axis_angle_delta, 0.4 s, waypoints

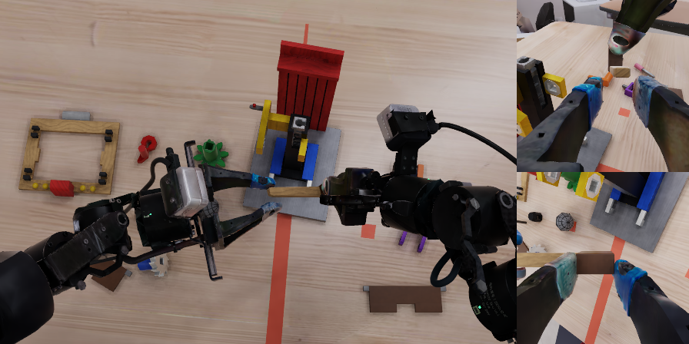R 298 -64 155, 34 56 -75, 24 -83 -51, 25. L 280 14 161, 31 -95 -1, -95 -31 1, 21. Camera 45 9 909, 33 3 -94, 9 -100 0

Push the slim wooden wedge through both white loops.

right position: 0.0 0.1 0.0; rotation: 0.15 -0.74 0.66 0.4; gripper: 0.0
left position: -0.3 0.8 -0.2; rotation: 0.51 0.65 -0.56 1.0; gripper: 2.2
